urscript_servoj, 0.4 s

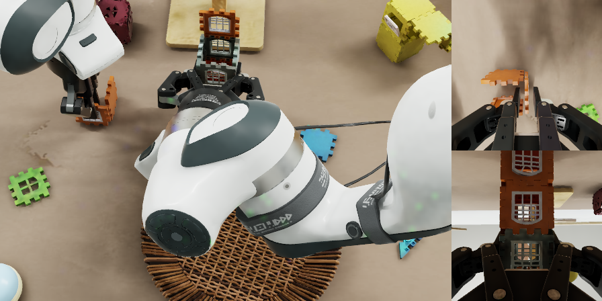R joints 6 25 45 -118 -107 120 -54, 567 35 112, 91 -7 -41, 7 100 0, 54. L joints 2 11 -22 -121 7 131 71, 540 224 51, -1 0 -100, -100 5 1, 22. Camera -7 2 867, 50 2 -86, 4 -100 0
servoj([0.0986, 0.4386, 0.7810, -2.0582, -1.8716, 2.0880, -0.9441]) # right
rq_move(96) # right
servoj([0.0419, 0.1959, -0.3900, -2.1168, 0.1135, 2.2802, 1.2351]) # left
rq_move(192) # left

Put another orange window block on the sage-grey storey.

rq_move(212) # right
servoj([0.0407, 0.1881, -0.3885, -2.1294, 0.1262, 2.2887, 1.2175]) # left
rq_move(191) # left
